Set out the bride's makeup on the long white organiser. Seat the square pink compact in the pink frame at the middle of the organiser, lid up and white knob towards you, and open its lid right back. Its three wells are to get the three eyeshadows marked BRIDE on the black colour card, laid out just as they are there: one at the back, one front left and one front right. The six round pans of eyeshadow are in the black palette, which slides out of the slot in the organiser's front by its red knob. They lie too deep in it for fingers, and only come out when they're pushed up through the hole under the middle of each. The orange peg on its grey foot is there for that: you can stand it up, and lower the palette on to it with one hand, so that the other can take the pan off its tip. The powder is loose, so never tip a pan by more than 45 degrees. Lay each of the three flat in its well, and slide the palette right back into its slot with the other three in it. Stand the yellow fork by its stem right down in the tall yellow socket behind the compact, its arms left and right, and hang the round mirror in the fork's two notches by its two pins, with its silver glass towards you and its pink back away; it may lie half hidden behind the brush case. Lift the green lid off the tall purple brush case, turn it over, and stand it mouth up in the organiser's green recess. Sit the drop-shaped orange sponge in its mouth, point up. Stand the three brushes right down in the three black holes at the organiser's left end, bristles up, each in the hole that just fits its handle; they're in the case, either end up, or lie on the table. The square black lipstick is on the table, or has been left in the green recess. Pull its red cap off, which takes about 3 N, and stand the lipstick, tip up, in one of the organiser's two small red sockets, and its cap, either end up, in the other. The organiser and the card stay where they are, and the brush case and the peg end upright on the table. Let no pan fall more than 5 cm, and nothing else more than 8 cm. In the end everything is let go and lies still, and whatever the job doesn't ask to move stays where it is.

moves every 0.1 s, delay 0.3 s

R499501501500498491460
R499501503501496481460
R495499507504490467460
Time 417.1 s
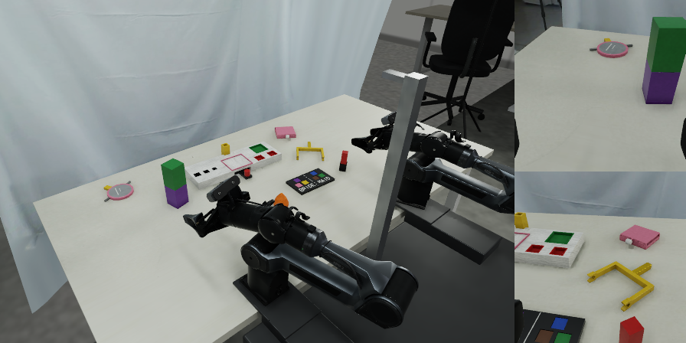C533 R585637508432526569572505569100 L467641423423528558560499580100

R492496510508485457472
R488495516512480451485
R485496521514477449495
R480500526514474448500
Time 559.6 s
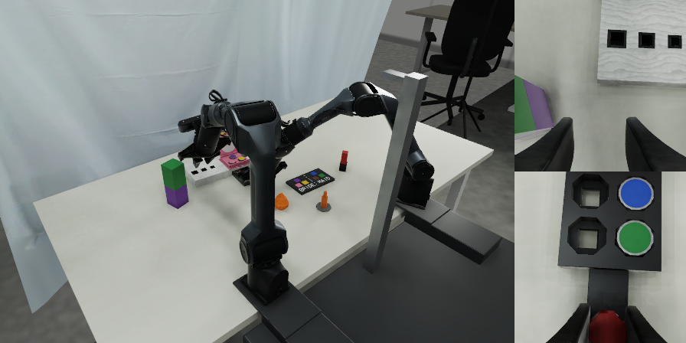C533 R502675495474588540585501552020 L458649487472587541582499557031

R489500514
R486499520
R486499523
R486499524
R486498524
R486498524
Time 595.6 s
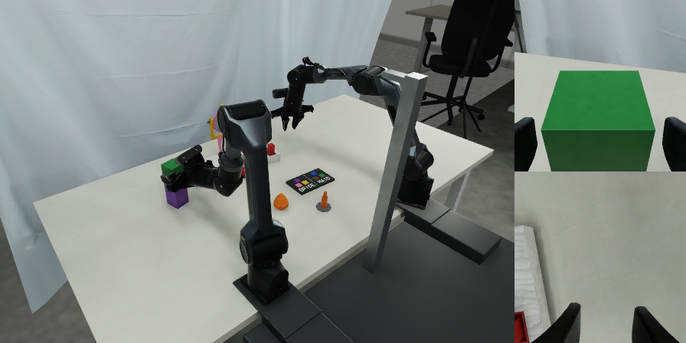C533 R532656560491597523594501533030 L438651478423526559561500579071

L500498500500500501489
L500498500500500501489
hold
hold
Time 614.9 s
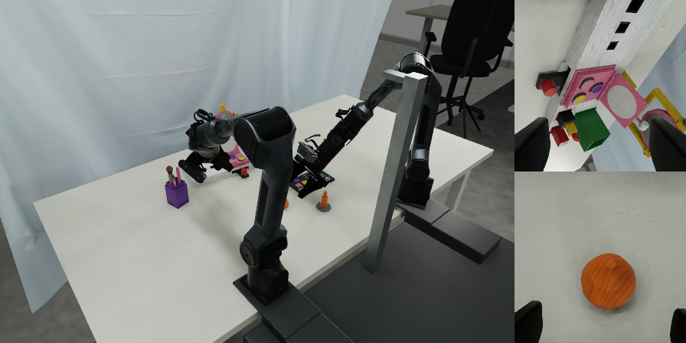C533 R528666475436571472460500592077 L468641483500566575426450544061

hold
R493507500499502499500
R485515499498503499500
R480521496
R478523494501501500500
R482518494
R486514495502499501500
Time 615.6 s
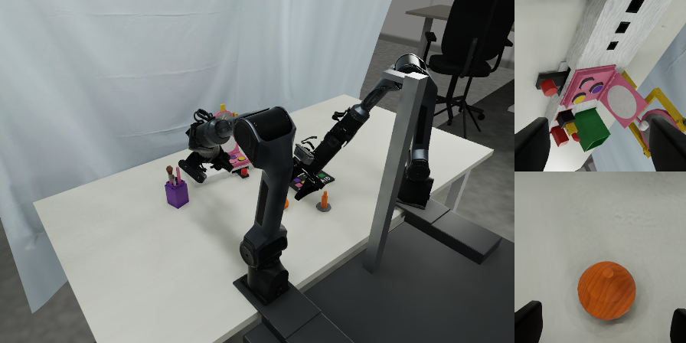C533 R525668474436571471461502592077 L468641483500566575426450544061

R490511497
R493509497
R496506498
R498503499
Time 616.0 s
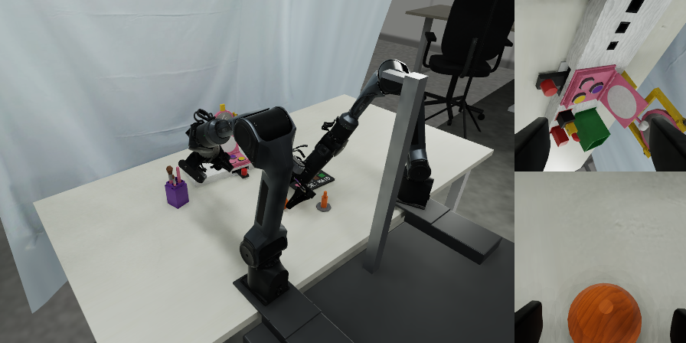C533 R519674472435571472461502592077 L468641483500566575426450544061

hold
hold
hold
hold
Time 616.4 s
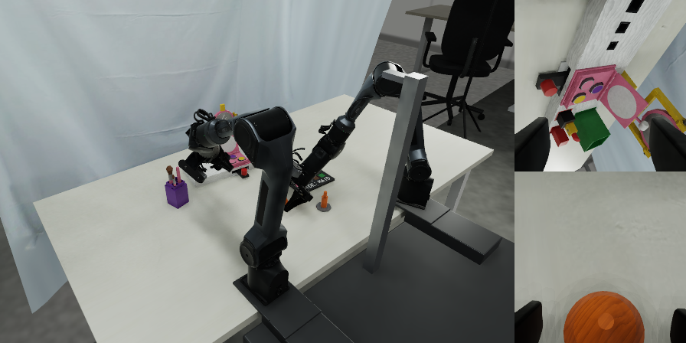C533 R518675471435571472461501592077 L468641483500566575426450544061

R501501500501499500460
R501501500501499500460
R501501500501500500473
R501501500500500500489
R501501500500500500490
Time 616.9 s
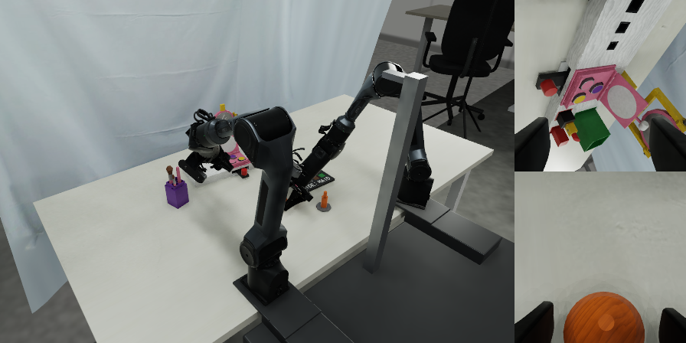C533 R517676471435571472461501592055 L468641483500566575426450544061

R501501500500500500489
hold
hold
hold
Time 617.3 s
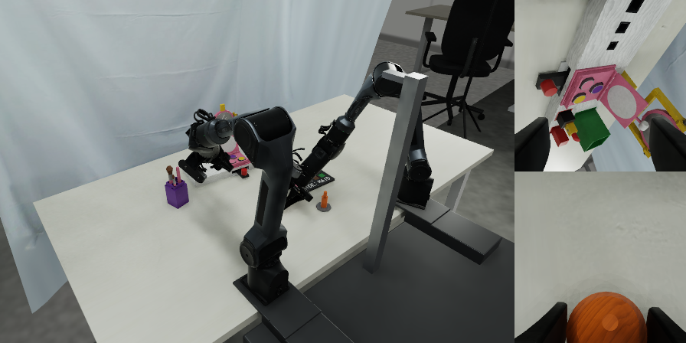C533 R517676471435571472460500592047 L468641483500566575426450544061

hold
R501487504502501500490 L507504500496507503480
R500474508504502500490 L514508500491514505480
R495462529506512502490 L517515496482521509489
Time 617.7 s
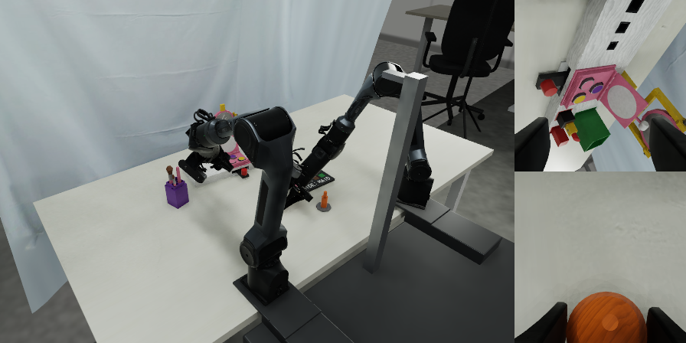C533 R517676471435570472460500592047 L468641483500566575426450544061

R489454548508521505490 L519521494476526512500
R484452568509529506490 L510524488471525516500
R483451580508533506490 L501523483469523519500
R485453586506536506490 L484517481468518524500
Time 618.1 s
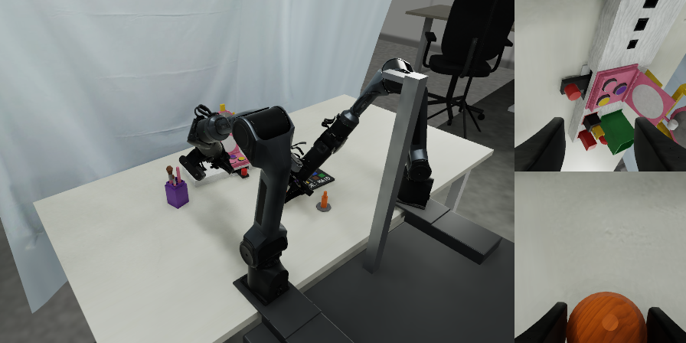C533 R518669475434572478466496594047 L472643482507574567438451561041

R487454587505537505490 L472511481468515529500
R488457587502537504490 L458500486470510534500
R490458588501537503490 L449490491473507538500
R489466588497536502490 L449483499480503536500
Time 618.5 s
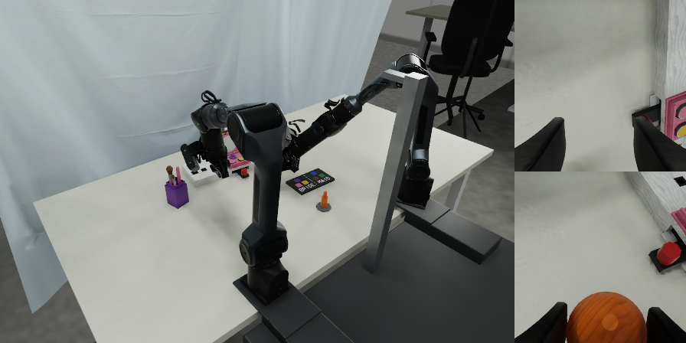C533 R512656499428569509500487599047 L472649476502593536467467588041

R490476587494535500490 L453480505485501533500
R487488582490532501490 L466486508492500524500
R484495578489529502490 L477493508496499516500
R485504560491521503490 L488499506498500508500
